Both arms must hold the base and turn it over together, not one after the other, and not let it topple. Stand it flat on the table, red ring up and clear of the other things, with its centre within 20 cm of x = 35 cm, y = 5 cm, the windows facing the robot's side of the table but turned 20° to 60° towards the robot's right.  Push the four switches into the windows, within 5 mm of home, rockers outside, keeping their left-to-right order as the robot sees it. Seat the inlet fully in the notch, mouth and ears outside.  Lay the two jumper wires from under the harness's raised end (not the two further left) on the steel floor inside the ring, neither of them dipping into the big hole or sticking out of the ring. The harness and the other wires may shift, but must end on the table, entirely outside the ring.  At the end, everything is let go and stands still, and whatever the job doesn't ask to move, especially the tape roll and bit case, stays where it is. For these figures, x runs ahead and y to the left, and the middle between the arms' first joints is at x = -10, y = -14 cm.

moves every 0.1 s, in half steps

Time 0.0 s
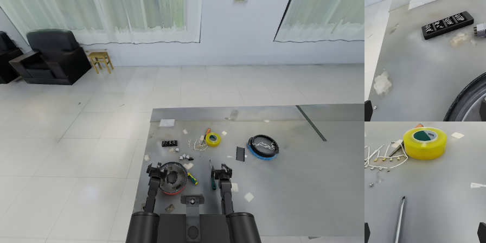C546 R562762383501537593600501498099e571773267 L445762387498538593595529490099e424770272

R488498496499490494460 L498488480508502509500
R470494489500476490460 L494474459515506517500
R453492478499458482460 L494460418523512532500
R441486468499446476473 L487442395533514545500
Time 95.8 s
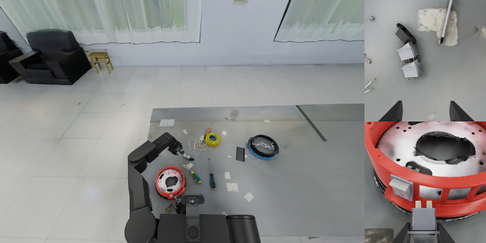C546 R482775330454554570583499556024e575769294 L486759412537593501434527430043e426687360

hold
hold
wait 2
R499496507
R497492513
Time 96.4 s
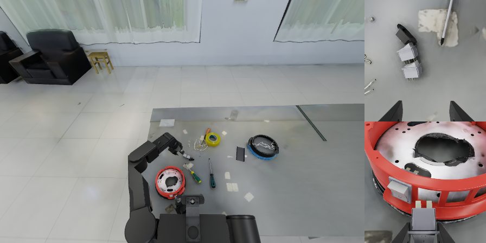C546 R482775331454553571583498556024e575769294 L486759412537593501434527430043e426687360

R495492516
R494496513
R495500509
R497502510
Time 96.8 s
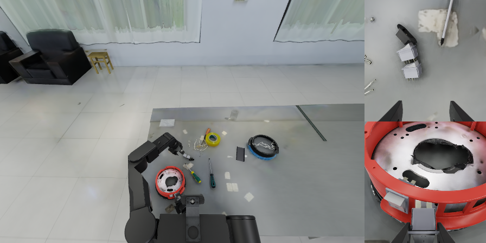C546 R481774334454553571583499556024e574769297 L486759412537593501434527430043e426687360

R497502507
R499500504
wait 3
R501502498
R503504500
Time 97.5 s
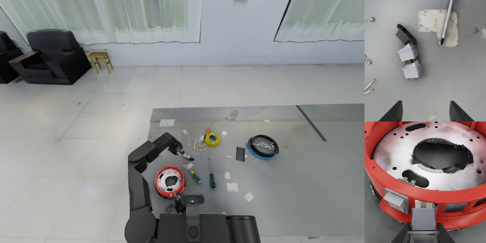C546 R481774334454553571583499556024e574769297 L486759412537593501434527430043e426687360

R502504501
R502504504
R501504506
R499502507
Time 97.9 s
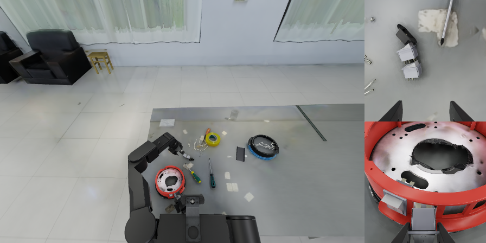C546 R481774335454553571583499556024e574769298 L486759412537593501434527430043e426687360

R499502504
hold
hold
hold
R501506498
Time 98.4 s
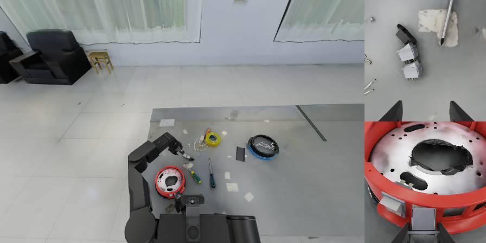C546 R481774336454553571583499555024e573769298 L486759412537593501434527430043e426687360

R503508500
R504510501
R506512502
R506510502495504496490
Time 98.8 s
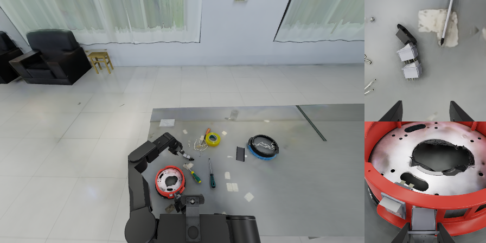C546 R480775336453553571583499556024e573769298 L486759412537593501434527430043e426687360

R505508504493506497490
R499504504491510495490
R498502506489512494490
R495502506491512495490
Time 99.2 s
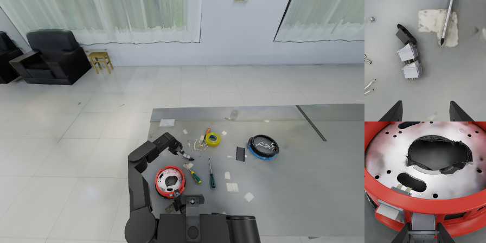C546 R480775337458558570586501551024e569769298 L486759412537593501434527430043e426687360

R497502507493514497490
R497502507494512498490
R494500508496510499490
R497500507497508498490
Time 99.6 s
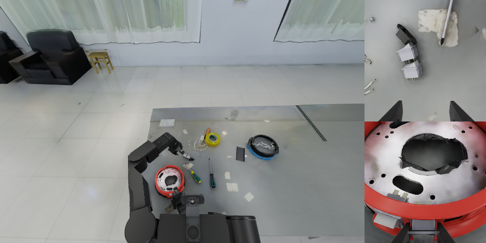C546 R479774339465562570590501544024e564770298 L486759412537593501434527430043e426687360

R498502506
hold
R503504500
R503504500
R501504498
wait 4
R501500498500500500514 L503524518500500500505
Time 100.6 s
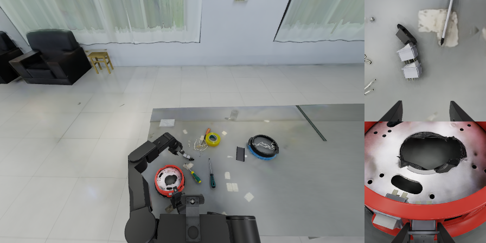C546 R478775340466563570590501543024e562770298 L487760412537593501434527430044e427687360

R501500498500500500507 L508546537500500500505
R501500498500500500506 L505562542
R501498498 L500568538
L492576529
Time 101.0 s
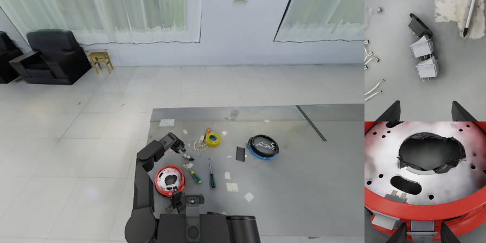C546 R478774340467563570590500543031e562770298 L490767421538592502433529431047e439689363

L488564516496496505500
R502496491 L489548507
R504494485 L492536507
R508496473 L494528501
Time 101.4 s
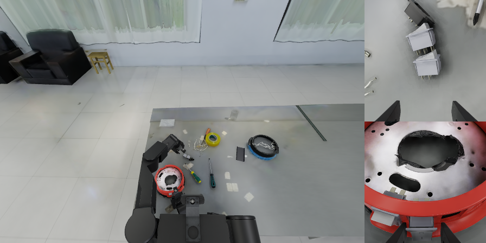C546 R479775339468563571591500542031e562771297 L489774424537593502434528430047e445692363

R511494470 L495524491
R511492473 L495516491
R510492478e514506473 L495514493
R512490482e514506473 L495514493
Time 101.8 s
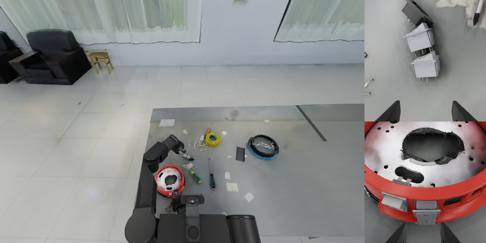C546 R480773335467563570591500542031e563772294 L489775424537593502434528430047e446693363

R512490482 L495514493
R512484492 L495512493
R512484492 L495508496
R512486489 L496502499
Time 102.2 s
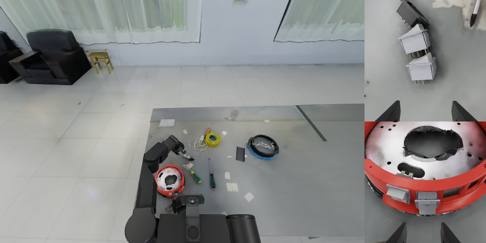C546 R481772333467563570591501542031e563772291 L489776423537593501434527430047e446694363

R510492490e509504479
R507496495e509502482
R510498497
R507494501
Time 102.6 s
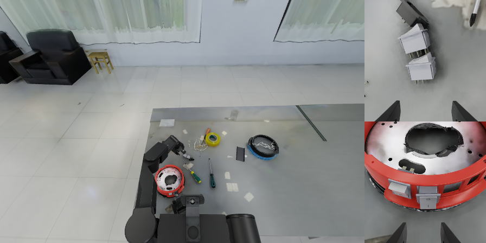C546 R481771331467564570591501542031e563773288 L489776423536593501434527430047e446694363

R506494502
R506494502
R506498502
R504498501
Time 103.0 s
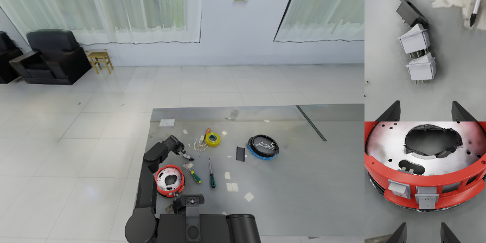C546 R481771331467563570591501542031e563773288 L489776423536593501434527430047e446694363

hold
hold
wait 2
R499504504500500500476 L510510497498494493500
R497508507502500501476 L518522494494490488500
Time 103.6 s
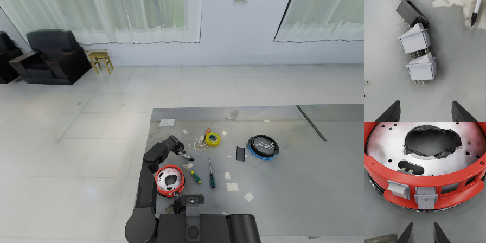C546 R481770332466563570590501543010e564773288 L490777423538593501435527429047e446695363

R495516516500500500489 L524530489491486483500
R492526519497500498506 L523532490491484483500
R494524523498500496505e498500503 L527522496494488485500
R495524516e496500499 L527518498494490488500
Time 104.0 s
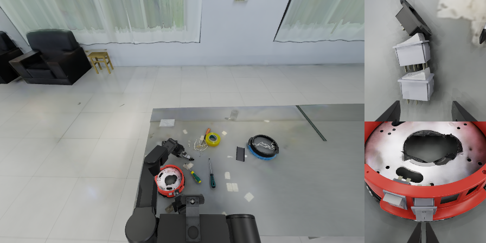C546 R481772335465562571590501543004e564772290 L492784421546589500444529422047e447700362

R492518514 L522514502496494492500
R486518514 L515514504
R485512519 L507512503
R484506523 L503510502
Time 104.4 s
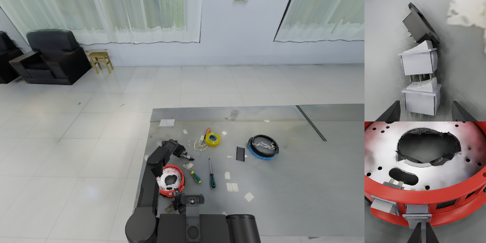C546 R481774337466563570590501543004e564772290 L494785421549587500447530421047e450702362

R481504518 L502508501
R480504512 L506504499
R482504506 L508502499
R486502504 L510502497
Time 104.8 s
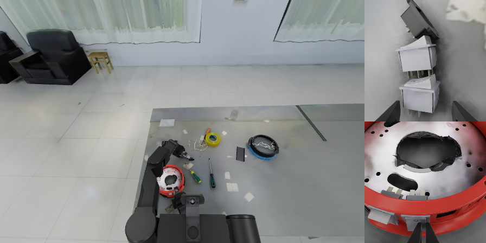C546 R480774339467563570590500543004e563772292 L494786422549587500447530421047e451703362

R492502491 L508502499
R496502479 L510502497
R502496468 L510502497500502500460
R505494458 L510502497501502498460
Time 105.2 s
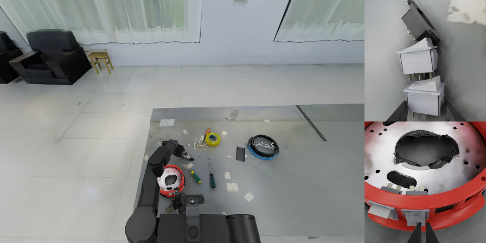C546 R481773338468563571591500542004e563772290 L495786422549587500447530421031e452703362

R504480463498498503526 L504500498500500500466
R502474471499498502526e494506469 L496500499500498500473
R509468502494492508527e510498500 L493492502500498500473
R515476520482488513514 L493484502500500500473
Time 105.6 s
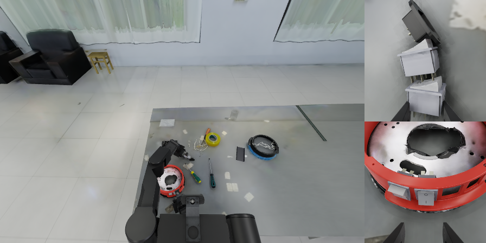C546 R482770333462566565589505546038e567772289 L496786421549587500446530421028e451702362

R545454569479480519507 L489462507
R562438596473470524500 L484444510
R581420616478472524500 L486440517
R578422614477474525500 L492444519505500497490
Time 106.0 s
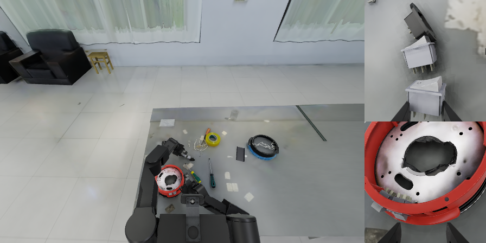C546 R490763345441571539574529560041e583763306 L494782421548588499446529421028e448700362

R575434608473474524500 L496466512
R579446616471478520500 L497478507
R566472606473488512500 L491482511
R549488586479494507500 L491484511
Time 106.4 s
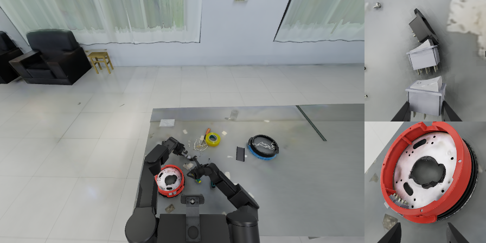C546 R503748364423563509552554567041e598749316 L495780421548588499445529422028e447699363

R522502540486496504500e518472522 L490484513
R511512524493504499500e516480512 L490484513
R505512507 L491484511
R497510500 L495488506
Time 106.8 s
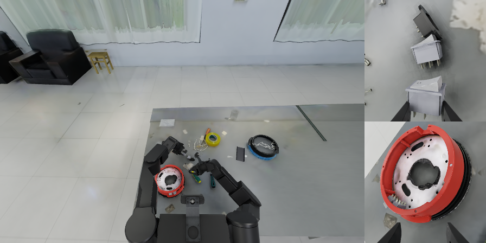C546 R506747367422562508551556566041e601746318 L493778422548588501446530421028e446698363

R497510500 L499496502
R496508502
R498506503
hold
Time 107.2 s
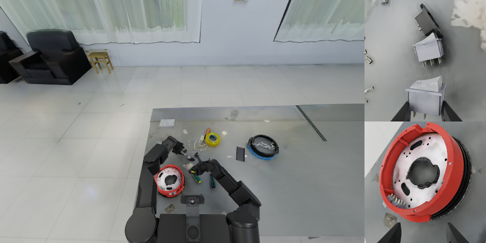C546 R506748368422562507551557564041e601746318 L493777423548588501446531421028e444698362

hold
hold
R499498502 L502484476511498493490
R499496502 L501466454522496485490
R499496502 L498438406535500469490
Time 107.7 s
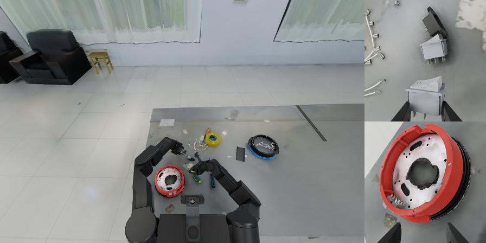C546 R506748368422563507551557564041e601746319 L491772420552584514452542423028e429700358

Re515480510 L507430373544498461490
Re517478511 L523418347555500457490
R509502502 L520404331564498452490e335594351
R502504504 L508408320568496450490e355592338
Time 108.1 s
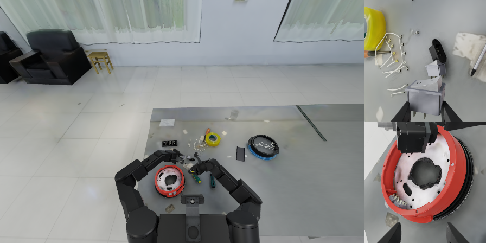C546 R505748368422563506551557565041e602743321 L492761403567562541468574441028e401714340

R492502507 L503420310568494450490e382590334
R480504512 L509444328552498457490
R471504520e485488529 L515466363532504469490
R458502520e477488535 L511482442514502488490
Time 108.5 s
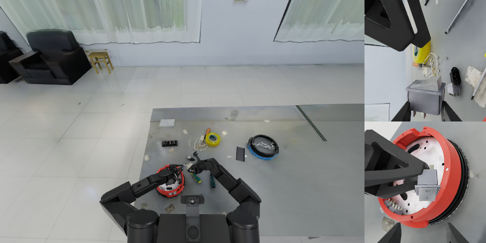C546 R504749370423563507552557564041e601743322 L493752378577528558490594468028e386726318

R458500518 L502492484
R464502513 L494498501
R471502508 L495500503
R482500506 L498500503
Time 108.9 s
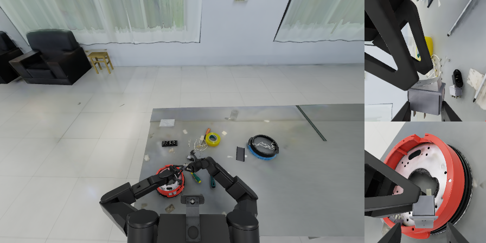C546 R499750373423563506552557564041e597743326 L493751376577526558491595470028e386726317

R486498502
R489496501
R487494500
R487496500
R487496500
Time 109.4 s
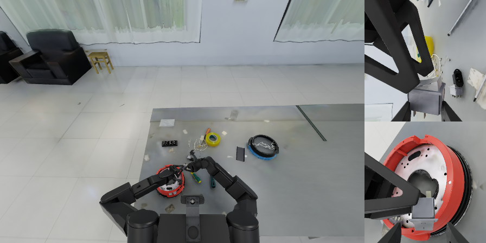C546 R499750373423563507552557564041e597742326 L493751376577526559491595470028e386726317

R491498498
R496498499
hold
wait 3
R500504497502500501500
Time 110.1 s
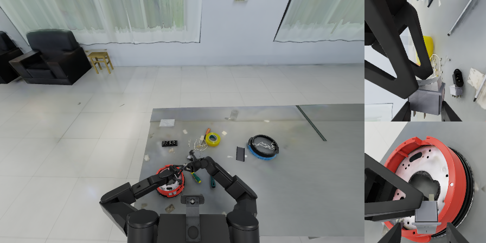C546 R498749373422563507551557564041e596742327 L493751376577526559491595470028e386726317

R498508496504502501500
R498514496
R497516495503502500500
R495514496
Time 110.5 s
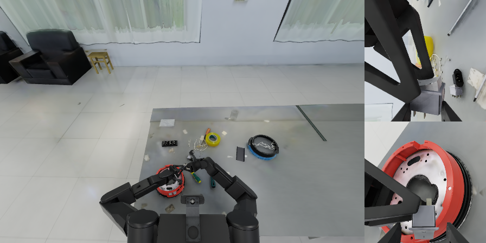C546 R497750374422562510552556565041e596743327 L493751376577526559491595470028e386726317

R494510495
R497506498
R498508499
R501508498501500498460
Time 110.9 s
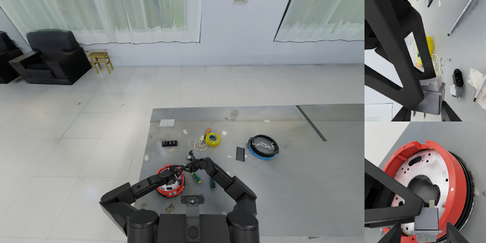C546 R496750374422561510552556565034e596743327 L493751376577526559491595470028e386726317

R501508498501500498460
R500504497500500500474
R501504496500498500477
R501504496500498500477
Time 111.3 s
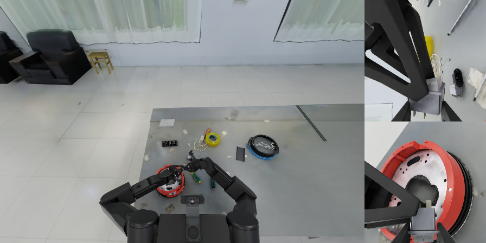C546 R496751374422562510552556565024e596743327 L493751376577526559491595470028e386726317

R500502497500500500477
hold
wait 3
L501498498501500498517
L501498498501500498517
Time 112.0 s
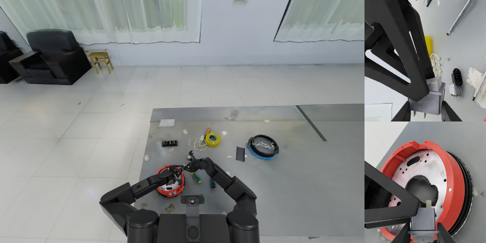C546 R496751374422562510552556565024e595743326 L493751376577526559491595469028e386726317

L500498500500500497516
hold
R500496503
R500496503
R500496503
L489494491
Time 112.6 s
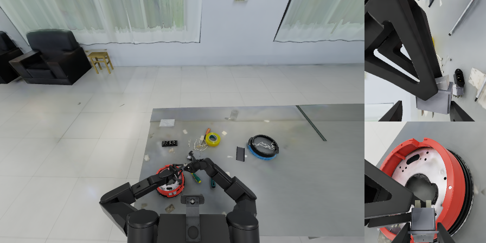C546 R496752374422562509552556564024e595744326 L493750377577525559492595470043e386726317

L478488483
L448478479
L431470478
R510498485508500499490 L424474496
